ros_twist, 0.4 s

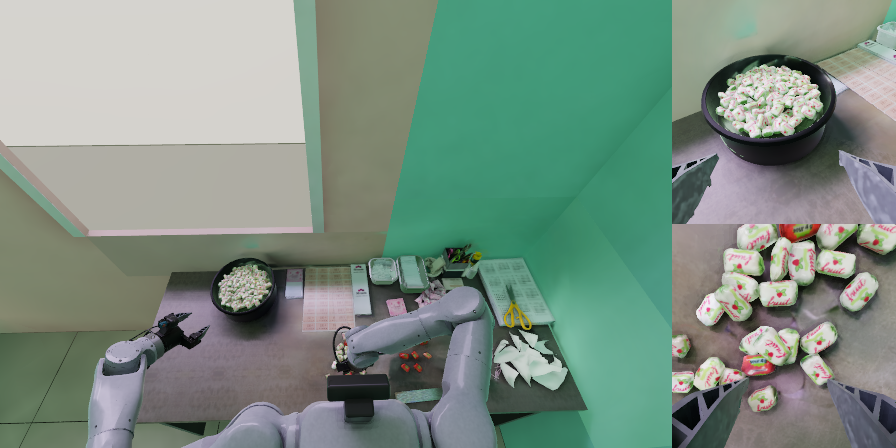R 238 -37 52, 0 0 -100, 26 -97 0, 53. L 360 493 202, 70 -41 -58, -52 -86 -2, 83. Camera -56 46 1220, 63 -2 -77, -2 -100 1

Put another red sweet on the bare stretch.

right_twist: {linear: {x: -0.015, y: 0.045, z: 0.000}, angular: {x: -0.01, y: 0.00, z: -0.09}}
right_gripper: {position: 0.053}
left_twist: {linear: {x: 0.000, y: 0.000, z: 0.000}, angular: {x: 0.00, y: 0.00, z: 0.00}}
left_gripper: {position: 0.083}
